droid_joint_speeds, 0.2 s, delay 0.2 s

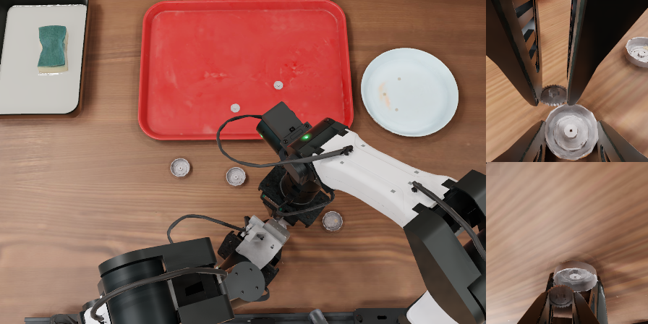R joints 38 102 58 -48 -19 76, 193 -33 41, -22 25 -94, -64 -77 -5, 16. L joints -73 113 9 72 -28 -15, 169 -24 12, 67 -57 -47, -65 -76 -1, 35. Camera 17 29 913, 30 0 -95, -2 -100 0

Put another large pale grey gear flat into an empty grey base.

[0.00, 0.01, 0.00, 0.01, -0.01, 0.00, 0.87, 0.00, 0.00, 0.00, 0.00, 0.00, 0.00, 0.69]
